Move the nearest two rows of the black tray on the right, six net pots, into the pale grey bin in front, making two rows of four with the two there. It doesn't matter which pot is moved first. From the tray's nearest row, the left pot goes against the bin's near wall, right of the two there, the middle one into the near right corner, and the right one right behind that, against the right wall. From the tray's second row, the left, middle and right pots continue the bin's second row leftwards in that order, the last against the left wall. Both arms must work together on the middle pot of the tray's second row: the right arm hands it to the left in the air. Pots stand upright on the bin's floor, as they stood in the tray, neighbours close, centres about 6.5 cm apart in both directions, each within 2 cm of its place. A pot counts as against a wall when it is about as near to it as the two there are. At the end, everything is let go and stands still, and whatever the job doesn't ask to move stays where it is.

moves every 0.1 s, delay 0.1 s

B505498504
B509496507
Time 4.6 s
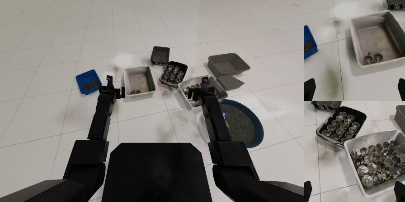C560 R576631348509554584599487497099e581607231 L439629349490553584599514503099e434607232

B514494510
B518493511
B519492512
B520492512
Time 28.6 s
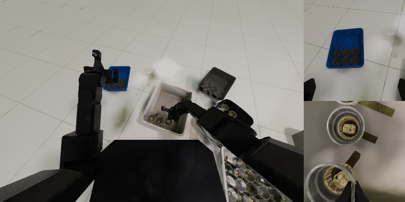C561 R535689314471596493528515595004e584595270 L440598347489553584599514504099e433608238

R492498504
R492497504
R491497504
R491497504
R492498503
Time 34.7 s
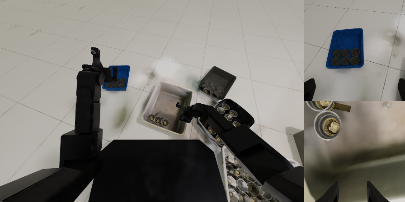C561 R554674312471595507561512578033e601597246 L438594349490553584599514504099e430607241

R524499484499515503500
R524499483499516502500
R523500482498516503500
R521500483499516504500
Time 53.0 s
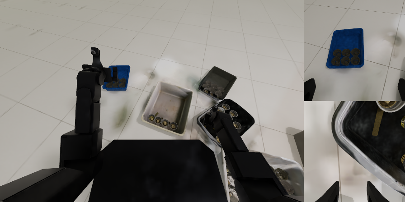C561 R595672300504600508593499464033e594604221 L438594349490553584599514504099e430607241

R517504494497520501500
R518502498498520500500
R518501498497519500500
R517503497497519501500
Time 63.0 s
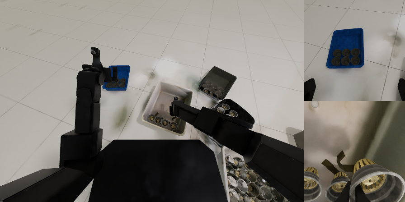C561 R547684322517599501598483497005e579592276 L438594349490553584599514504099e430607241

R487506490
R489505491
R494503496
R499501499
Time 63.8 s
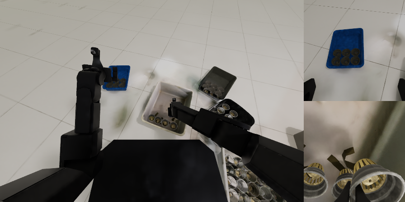C561 R544685320516599500599484498005e576594275 L438594349490553584599514504099e430607241

R497531497
R500526493
R503521493
R507522498
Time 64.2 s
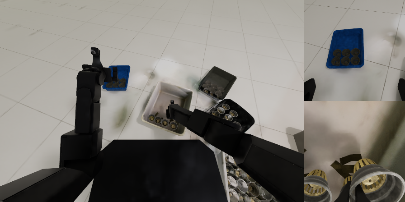C561 R542693320514599501599486499005e570595276 L438594349490553584599514504099e430607241

R508521499
R505516501
R505508505
R506502509
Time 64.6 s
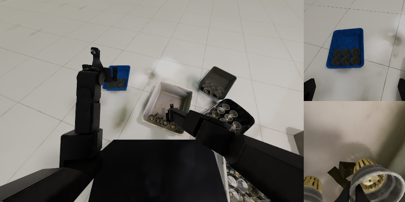C561 R542702316514599499599486499005e562595276 L438594349490553584599514504099e430607241

R507501508501501500519
R507500506501501499519
R508499504501501499515
R505498505
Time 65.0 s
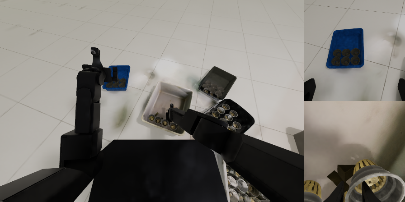C561 R542703317514599499599486498022e560595278 L438594349490553584599514504099e430607241

R504498505
R504498507
R505499504
R503487503
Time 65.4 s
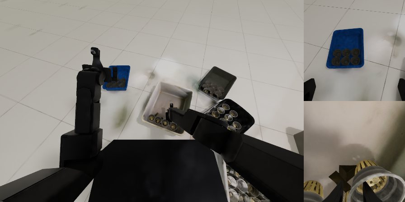C561 R542702318514599499599486498023e561595277 L438594349490553584599514504099e430607241

R501474503
R498467504502497501500
R495468496501496502500
R494469493502495503500
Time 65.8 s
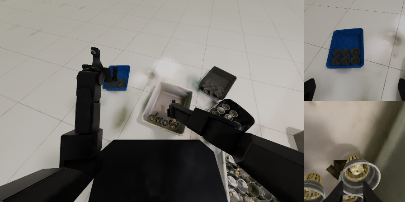C561 R544691320516599499599484495023e572594276 L438594349490553584599514504099e430607241

R499468494504494502500
R511472490504494501511e538499483
R518476487504493501511e540498480
R524485481503495502506
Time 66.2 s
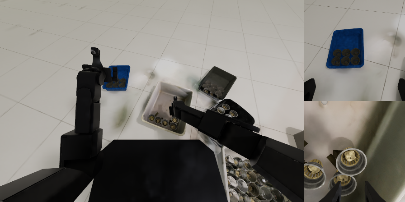C561 R547678319515599505599485501030e585592272 L438594349490553584599514504099e430607241

R529489484504494501500
R533495484505494501500
R533499482505494501500
R534502480504494500500
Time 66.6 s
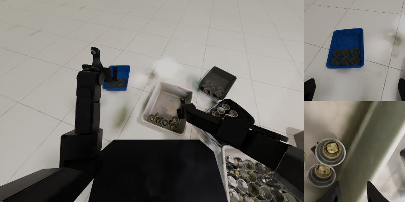C561 R558673315512598514599486508033e600590264 L438594349490553584599514504099e430607241

R535502481504494500500
R535502482505494500500
R536502482505494500500
R536503480504494500500
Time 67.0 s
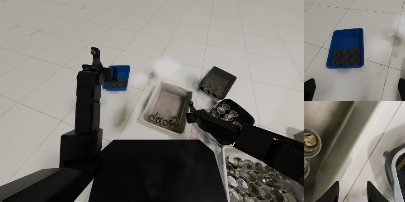C561 R572673310510597524598486516033e612585255 L438594349490553584599514504099e430607241

R536502481504494500500e525488473
R536502481504494500500e524487473
R536503480505494501500
R537503481504494501500
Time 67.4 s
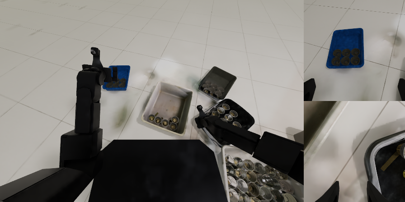C561 R585673305505594533596486524033e622580246 L438594349490553584599514504099e430607241

R540502481504495500500
R540503481504495500500
R542506479502495500500
R545506479502496499500
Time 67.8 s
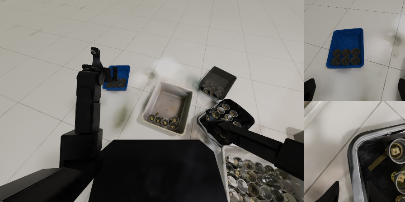C561 R596672301497591542594488533033e630572240 L438594349490553584599514504099e430607241

R547505480503496498500
R546506479502496499500
R546507479501497499500
R547510482501498498500
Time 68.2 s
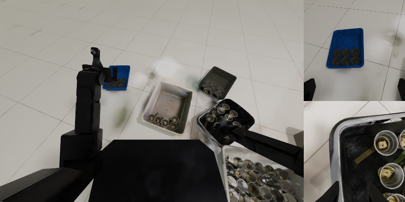C561 R609673296491587548591488540033e634566237 L438594349490553584599514504099e430607241

R547513484501498498500
R533512487500499497500
R528517492499500496500e495510498
R518520497500498499500e491515502
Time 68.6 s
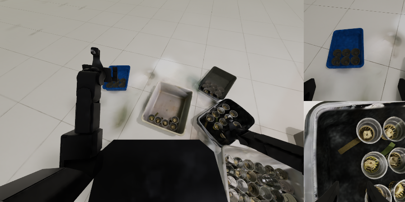C561 R621675294490586551590486541033e636564236 L438594349490553584599514504099e430607241

R519523499500501499500
R507518498
R501514505
R498513507
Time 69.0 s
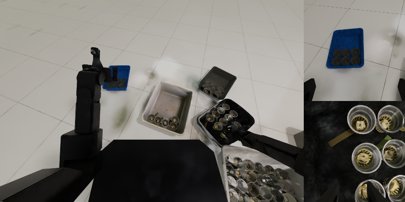C561 R629680293490586551589485543033e633568237 L438594349490553584599514504099e430607241

R497515506
R495514504
R496513503
R497512504
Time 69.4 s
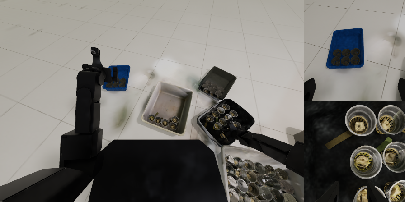C561 R629683295490585551589485543033e631571239 L438594349490553584599514504099e430607241

R497511505
R496511505
R496509502
R496507501
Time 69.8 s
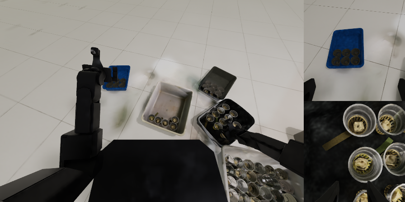C561 R629686296490585551589485543033e629574242 L438594349490553584599514504099e430607241

R495505500
R494505501
R494505501
R494505501
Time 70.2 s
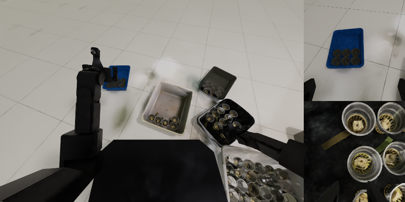C561 R629687296490586551589485543033e628574242 L438594349490553584599514504099e430607241

R495504501
R497502501
hold
hold
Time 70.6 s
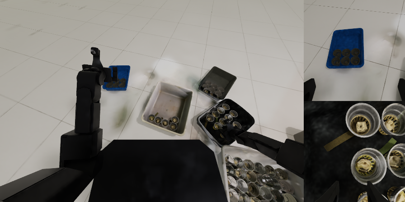C561 R628687296490586551589485543033e627576243 L438594349490553584599514504099e430607241

hold
R499512506
R499522511
R497526514
R499525511
R507519506
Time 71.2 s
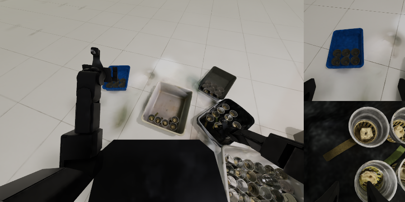C561 R624695301487585551589487545033e619582250 L438594349490553584599514504099e430607241

R512514504499502497500
R512509500499501497500
R511507499499502497500
R508504497499502498467
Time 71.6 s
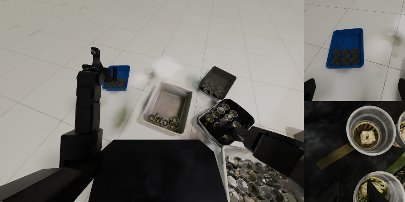C561 R625699304488585552588486544033e607588261 L438594349490553584599514504099e430607241

R507502496499501499467e489504508
R503501497500500500481e489503508
R503503491496492496494e493501504 L500498500
R504502492497496498494 L500498500
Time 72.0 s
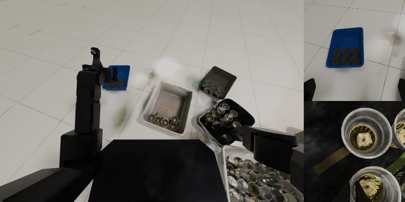C561 R625699306489584553590485542006e603588264 L438594349490553584599514504099e430607241

R504502491498499500494 L500498500
R505494492 L509503500499505501460
R505486495 L509503500499505501460
R501472493e558475444 L512506500497506501460
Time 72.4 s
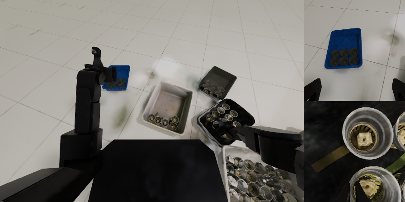C561 R626698306491585551588483544006e608585262 L439594349492553584599514501075e429606241

R497470495e549479441 L518509500496509502471
R493461501504505506494e543477444 L520510500496512502487
R494453507505501505494 L518512500495513502500
R499458506502498501495 L513513501495511503500
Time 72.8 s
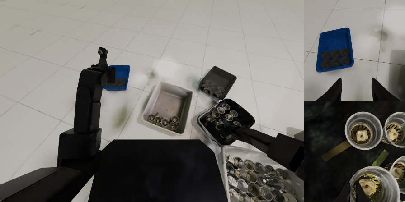C561 R627687302490586549588484545006e625576246 L447595349503556583598515486035e427605242

R493462502502497503495 L513513501495511502500
R488468492499496504495 L514514500494512502500
R492470490498496503495 L511514500494510503500
R493466495500496501495 L511514501495510503500
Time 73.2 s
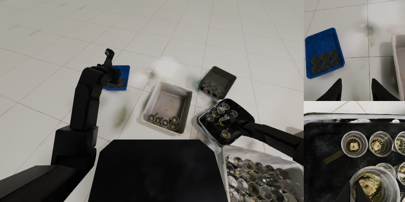C561 R626671305487585550586484549006e635564241 L453597349516561578593517468035e423603245

R490466496500496501495 L513514500495512502500
R484470494499495503495 L510514500494511503500
R478474496499495503495 L508513501494511503500
R473476496499495502495 L511512501494512502500
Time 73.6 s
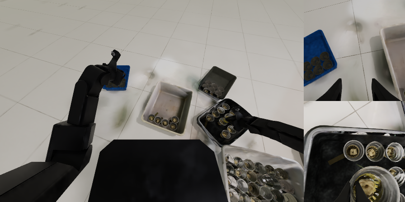C561 R624659306485585550583483553006e640554238 L458599349525564572587517454035e419601248

R470478496499495502495 L508513501494510503500
R466484497498494503495 L508514501495510503500
R464490498498494502495e499502497 L510514500494511503500
R464491501499494502495e498506498 L508514500494511503500
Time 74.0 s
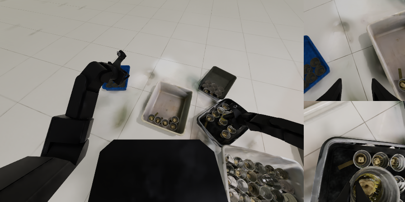C561 R614649307482586548578483560006e642549237 L464601349537569562576517437035e416597253

R458493502500494504495 L508513501495511502500
R452500498499493504495 L507514500494511502500
R449501500499494505495 L507514500494510503500
R450498503499493505495 L507513501494510503500
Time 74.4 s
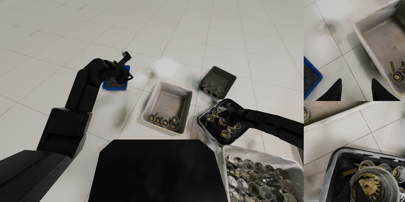C561 R602646308479586547573482566006e641551237 L469603349545573551563515424035e413593259

R452496504499492504495 L509513500493511503500
R454497504499493504495 L506514501494510503500
R452498502499493504495 L507513501494510502500
R451499502499492504495 L507515500493511503500
